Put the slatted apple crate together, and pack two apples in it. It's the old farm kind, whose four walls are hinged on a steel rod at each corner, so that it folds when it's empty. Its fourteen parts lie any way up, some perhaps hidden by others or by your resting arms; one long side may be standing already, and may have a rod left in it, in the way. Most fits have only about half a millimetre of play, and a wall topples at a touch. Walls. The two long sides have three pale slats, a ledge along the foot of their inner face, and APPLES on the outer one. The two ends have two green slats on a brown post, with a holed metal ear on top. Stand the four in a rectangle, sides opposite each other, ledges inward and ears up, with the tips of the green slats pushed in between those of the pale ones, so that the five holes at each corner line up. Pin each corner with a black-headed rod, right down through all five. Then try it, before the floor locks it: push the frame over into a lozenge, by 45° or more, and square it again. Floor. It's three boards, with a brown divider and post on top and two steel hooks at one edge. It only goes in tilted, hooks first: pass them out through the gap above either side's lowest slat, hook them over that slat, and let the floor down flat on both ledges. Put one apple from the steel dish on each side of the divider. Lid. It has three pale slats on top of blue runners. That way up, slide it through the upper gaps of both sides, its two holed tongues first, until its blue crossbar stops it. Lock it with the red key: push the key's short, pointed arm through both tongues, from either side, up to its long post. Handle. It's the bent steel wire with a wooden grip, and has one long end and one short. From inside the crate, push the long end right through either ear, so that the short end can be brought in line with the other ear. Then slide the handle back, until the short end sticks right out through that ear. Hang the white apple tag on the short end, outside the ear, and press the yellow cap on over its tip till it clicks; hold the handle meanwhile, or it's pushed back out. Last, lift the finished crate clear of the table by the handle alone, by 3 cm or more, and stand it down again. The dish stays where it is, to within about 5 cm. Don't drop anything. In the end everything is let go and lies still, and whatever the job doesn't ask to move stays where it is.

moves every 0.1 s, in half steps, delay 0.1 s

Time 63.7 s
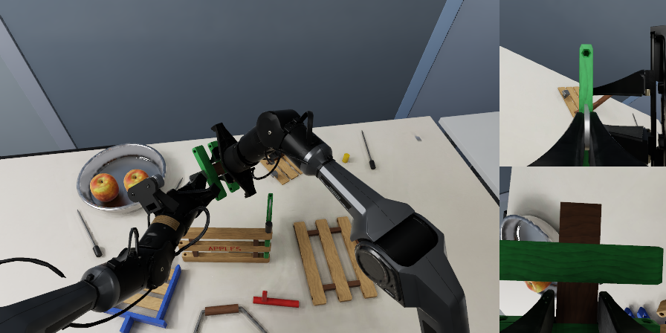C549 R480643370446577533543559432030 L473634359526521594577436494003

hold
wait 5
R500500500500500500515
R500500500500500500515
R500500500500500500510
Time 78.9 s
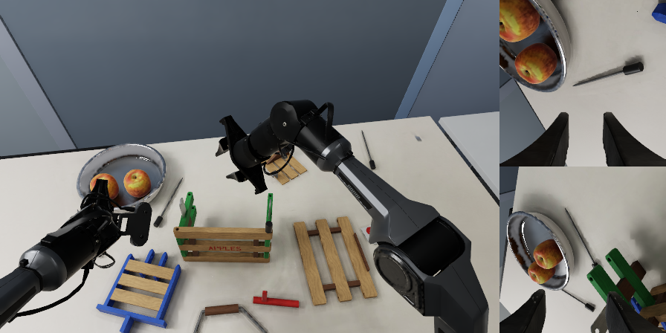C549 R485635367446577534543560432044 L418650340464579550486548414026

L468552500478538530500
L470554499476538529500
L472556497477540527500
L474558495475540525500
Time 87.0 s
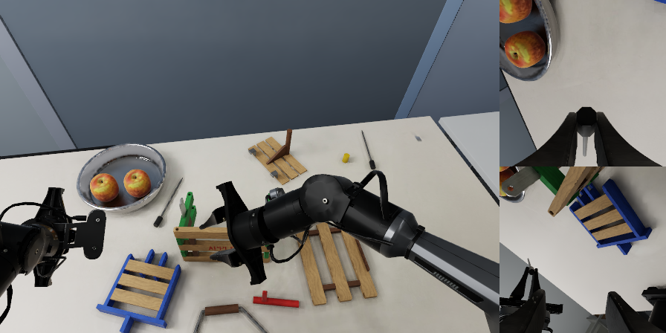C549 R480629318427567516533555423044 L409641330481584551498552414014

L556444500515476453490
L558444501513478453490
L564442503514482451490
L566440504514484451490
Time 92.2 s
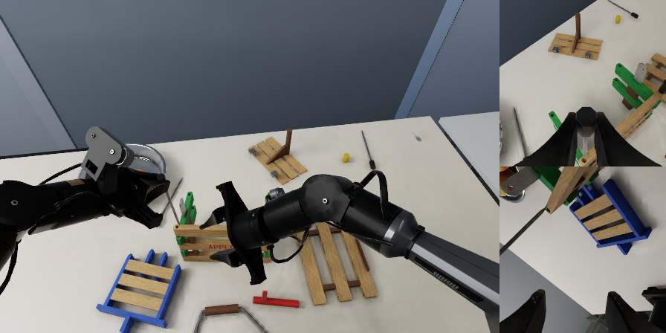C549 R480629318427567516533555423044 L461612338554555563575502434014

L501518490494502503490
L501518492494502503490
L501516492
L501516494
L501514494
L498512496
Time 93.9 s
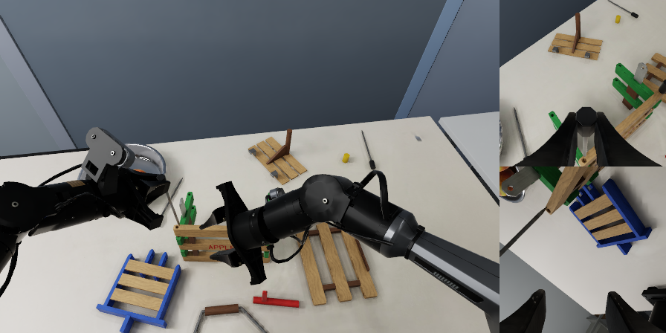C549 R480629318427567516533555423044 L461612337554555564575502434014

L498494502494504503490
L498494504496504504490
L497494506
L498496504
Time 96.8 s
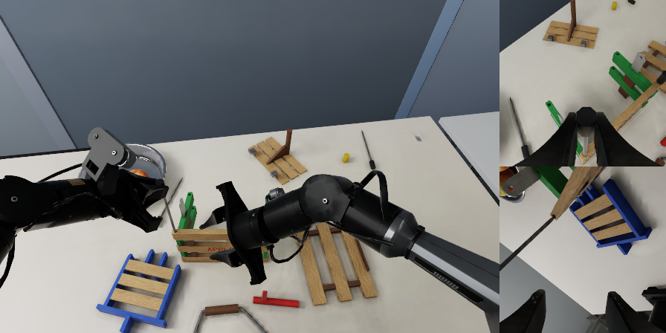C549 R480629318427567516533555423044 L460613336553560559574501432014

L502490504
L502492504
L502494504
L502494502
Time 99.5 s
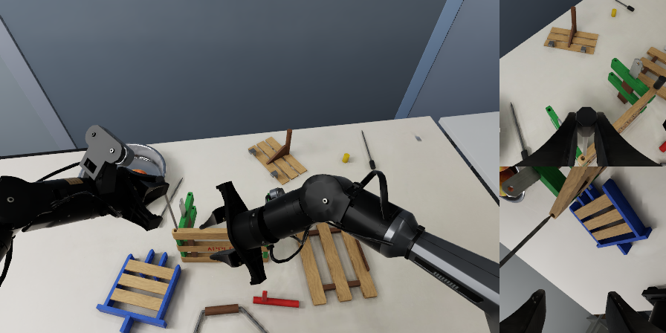C549 R480629318427567516533555423044 L461611336554558561574501433014

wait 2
L500506500
L500512500
L500512500
L500512500
L500518500
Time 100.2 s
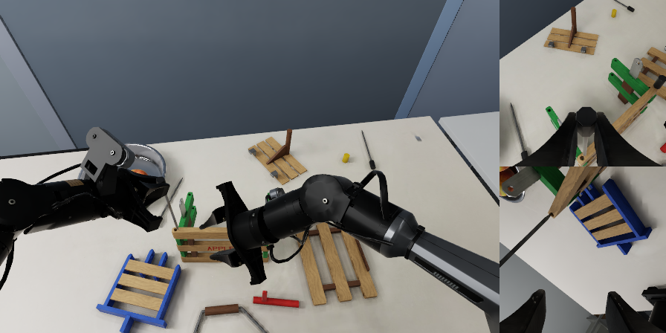C549 R480629318427567516533555423044 L461612336554557561574502433014

L500520498
L500518498
L500518496
L500518496
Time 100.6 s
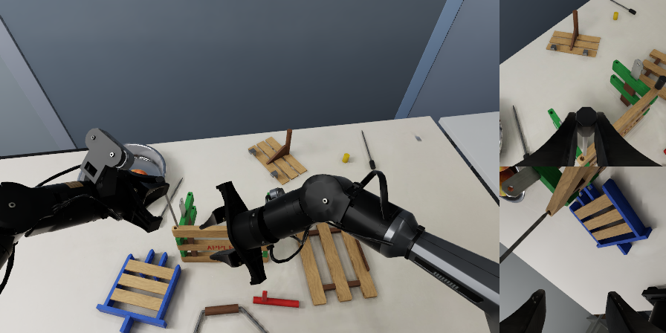C549 R480629318427567516533555423044 L461612336554556562574503433014

L500518496
L500518496
L500518496
L500516496
L500516496
L500514498
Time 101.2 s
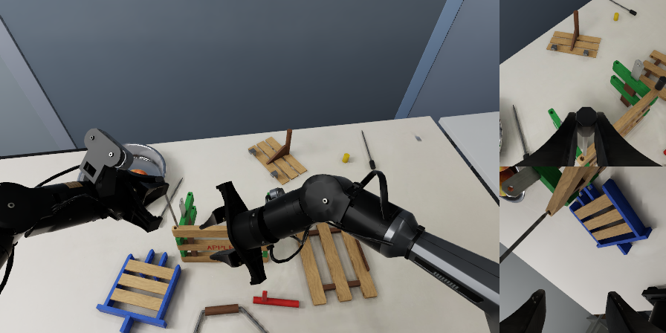C549 R480629318427566516533555423044 L461612336554556563575503433014

L500514498
L500514498
L500512498
L500512498
L500512498
L500510498
L500510498
L500510500
L500510500
L498510500
L498510500
L498510500
L500510498
L500510498
L498500502496502504490
L497490508493502505490
L497492506494502503490
L498492504
L498492504
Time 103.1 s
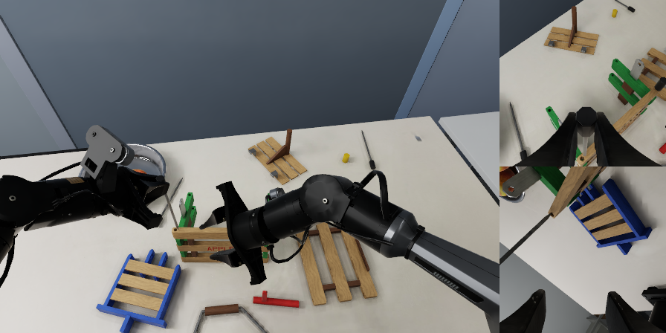C549 R480629318427566516533555423044 L461612336554558560574500433014

L498492504
L498492504
L498492504
L498494504
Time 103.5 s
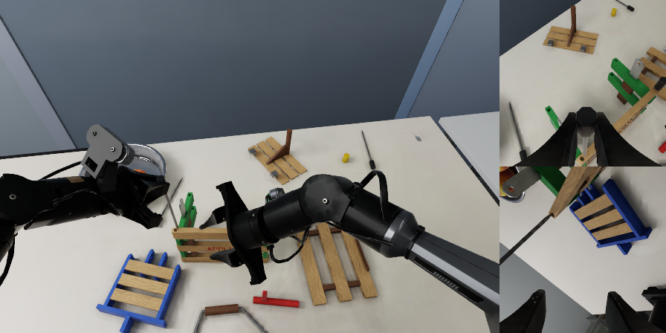C549 R480629318427566516533555423044 L461612337555559560574500433014

L498494504
L498494504
L498494502
L498494502
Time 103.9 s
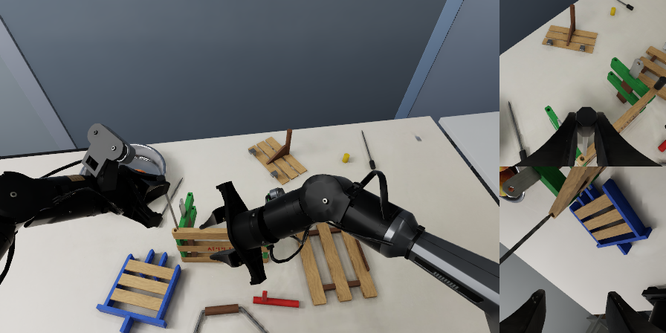C549 R480629318427566516533555423044 L461612337555559559574500432014

L498494502
L498494502
L498496502
hold
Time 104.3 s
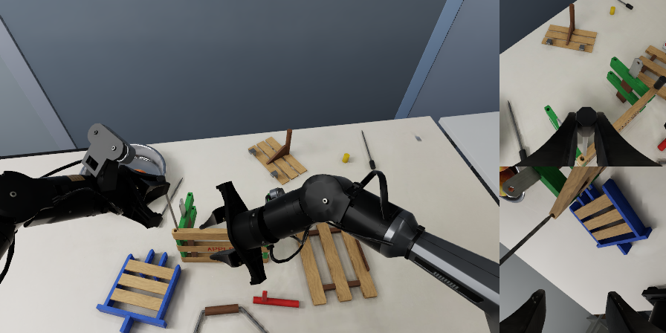C549 R480629318427566516533555423044 L461612337554559559574500432014

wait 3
L504492500
L504490500
L504492500
L504488498
L504486498504500496490
L504484496504498496490
L504480496506498497490
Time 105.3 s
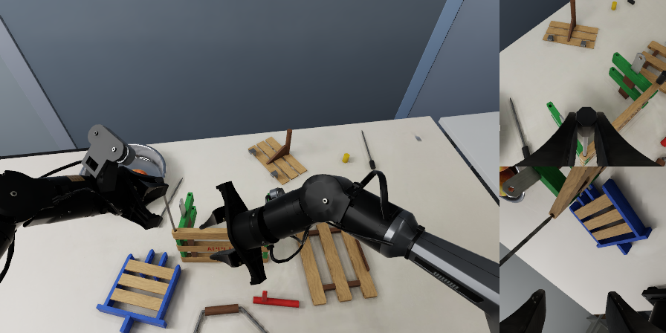C549 R480629318427566516533555423044 L460613337554561559573501432014

L502482496504498496490
L500484498
L500486500
L502486498
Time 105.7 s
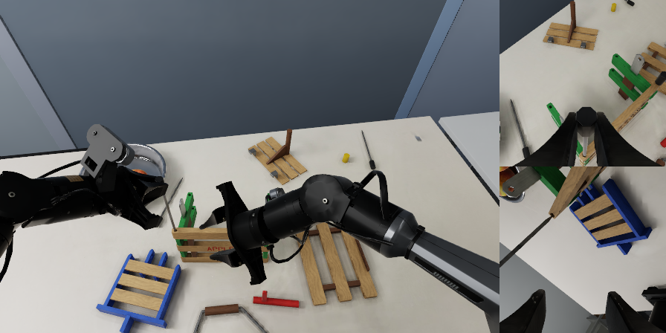C549 R480629318427566516533555423044 L460612336554560559573501432014

L502486498
L502488498
L500492500
L500494502
hold
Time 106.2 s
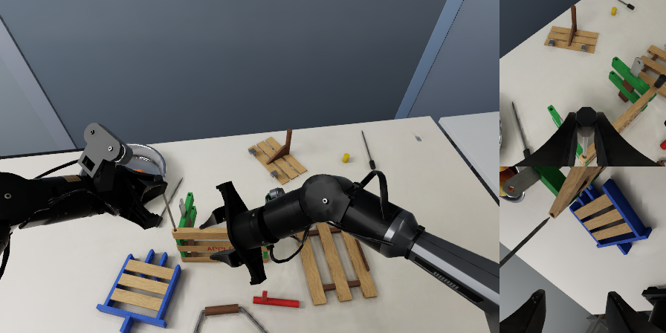C549 R480629318427566516533555423044 L460611336554559560574502432014

hold
hold
L500506500
L500512500
L498514500
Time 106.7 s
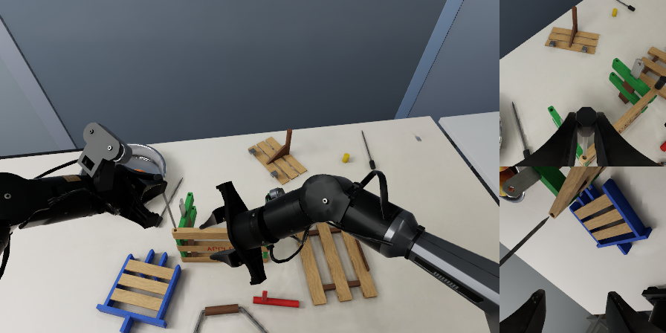C549 R480629318427566516533555423044 L460611336554559561574501433014

L498518498
L500518498
L500518498
L500514498
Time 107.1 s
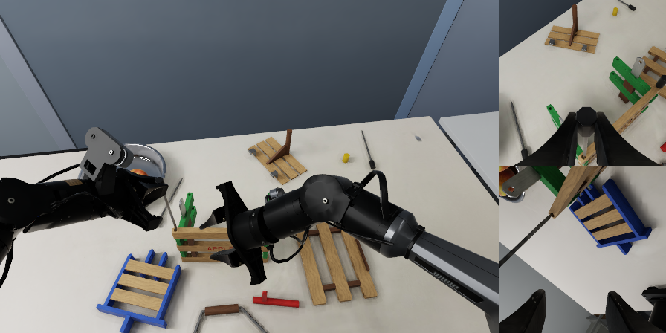C549 R480629318427566516533555423044 L460613336554558561574501433014

L500508498
L500504498
L500504498
L500504498
L500504498
L502504498
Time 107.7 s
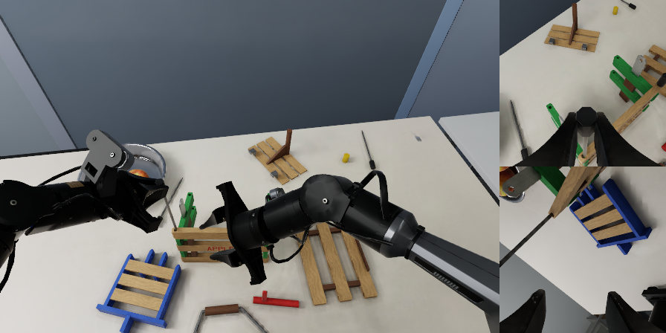C549 R480629318427566516533555423044 L460614336554558561574501433014

L502504498
hold
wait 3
L500512500
L500522500
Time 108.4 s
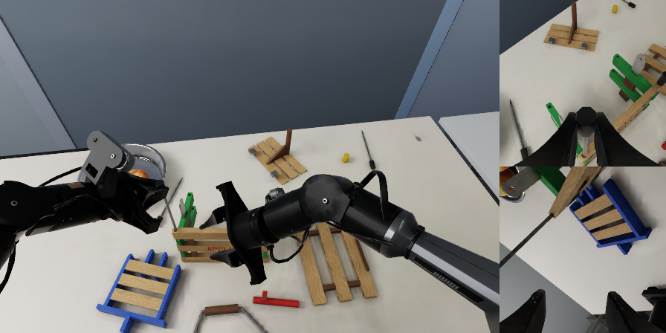C549 R480629318427566516533555423044 L460614336554559560574501433014

L500528500
L500526502
L500520502
L500512502
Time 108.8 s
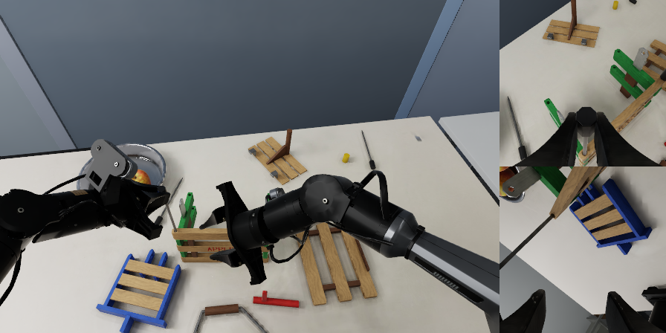C549 R480629318427566516533555423044 L460619336554559560574501433014

L500514502
L502516502
L502520502500502500490
L500520502
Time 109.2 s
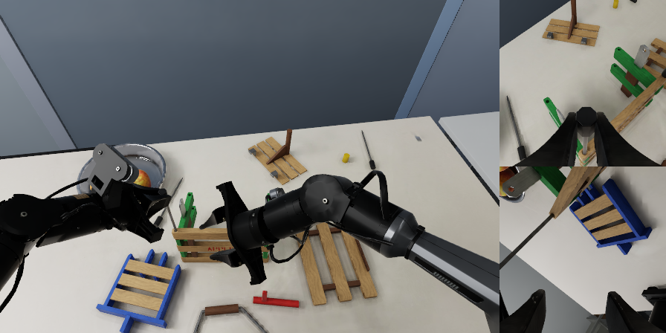C549 R480629318427566516533555423044 L460620336554558561574502432014

L500516502
L502512502
L502508502
L502508502
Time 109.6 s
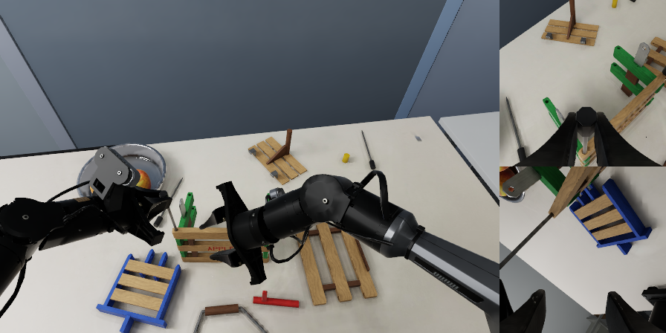C549 R480629318427566516533555423044 L460621336555558561573503432014

L502508502
L502508502
L502508502
L500506502
L500504500
hold
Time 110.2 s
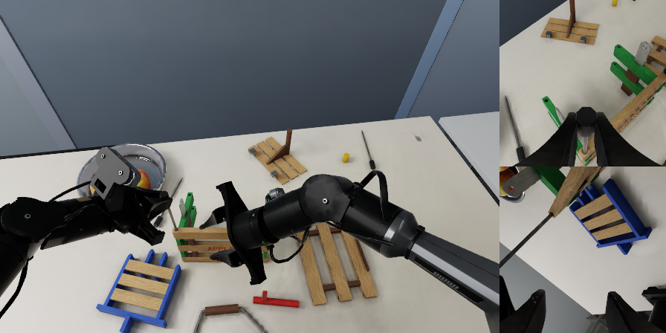C549 R480629318427566516533555423044 L460622336555558560573502432014

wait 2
L500516500500500500509
L498534502
L498548502
L500552502
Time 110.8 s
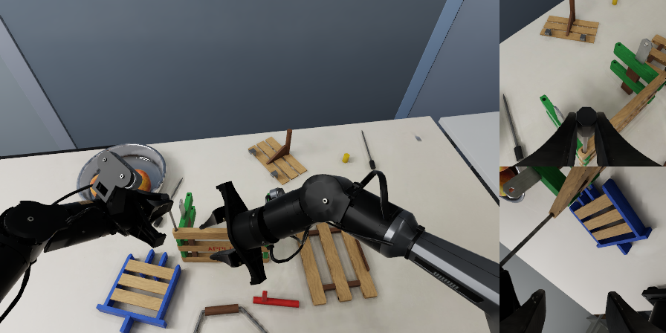C549 R480629318427566516533555423044 L460625336555558560573501432014

L500552502
L500550502
L498550502
L500550502500502502500
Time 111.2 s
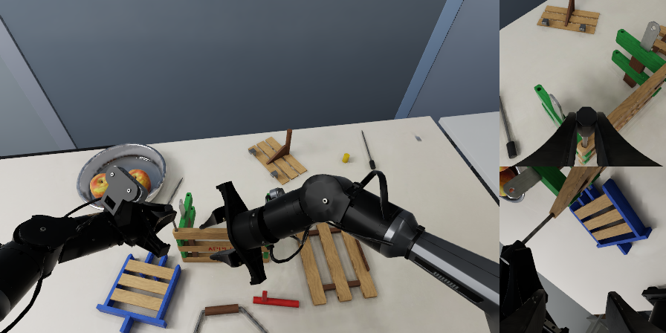C549 R480629318427566516533555423044 L460634336555558560573501432014

L500534500
L500530500
L500530500
L500532500
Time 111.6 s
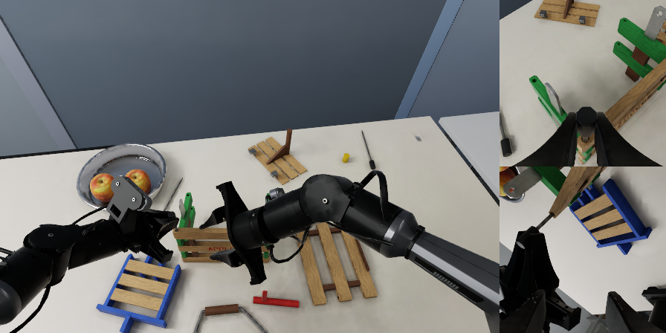C549 R480629318427566516533555423044 L461640336555558560573501432014

L500522500
L500518500
L498516500
L498520500
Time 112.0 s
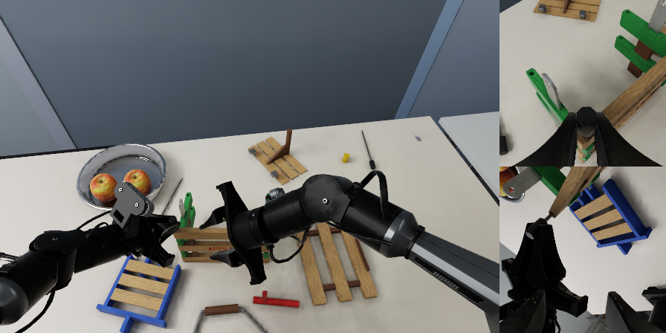C549 R480629318427566516533555423044 L460644336555558560573500432014

L498520500
L498522500
L500518500
L498512500
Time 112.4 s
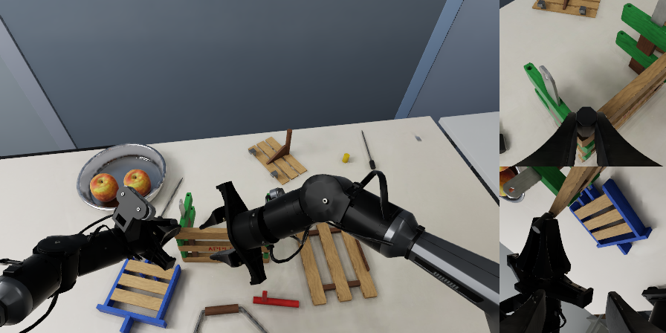C549 R480629318427566516533555423044 L460647336555558560573500432014

L498506500
L498504500
hold
hold
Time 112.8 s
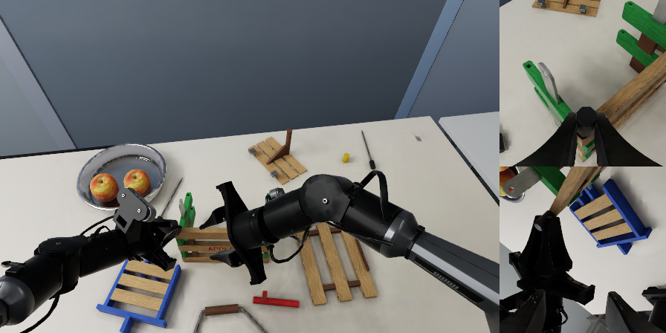C549 R480629318427566516533555423044 L460647336555558560573500432014

hold
hold
R519486506506498499500 L498502500500500502516
R541470513514498498500 L498502500500500502516
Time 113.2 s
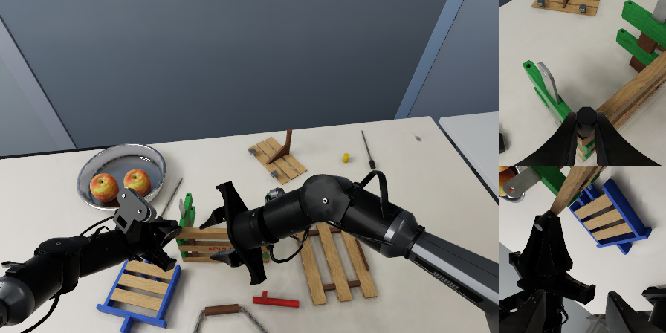C549 R480629318427566516533555423044 L460648336555559560573501432017

R560458517520496498500 L500500500500500500510
R572454520525496497500 L502500498
R569460516523496495500 L504500496
R569460514521496494500 L504498496
